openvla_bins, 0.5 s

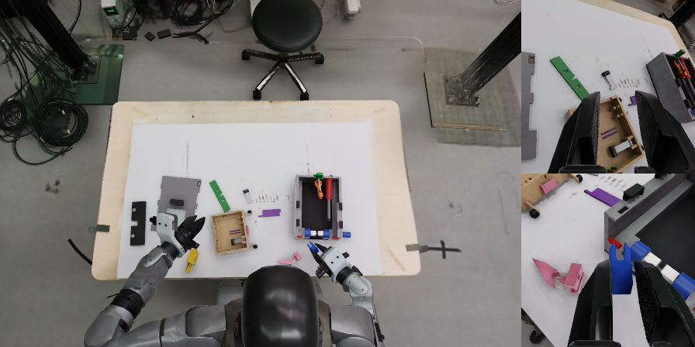R 153 215 1028, -57 -48 66, 75 -63 19, 15. L -164 117 949, 49 -57 66, 84 10 -53, 25. Camera 1115, 1 -31 -95

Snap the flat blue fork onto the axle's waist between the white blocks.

87 104 115 155 101 102 0 171 123 135 120 174 134 75
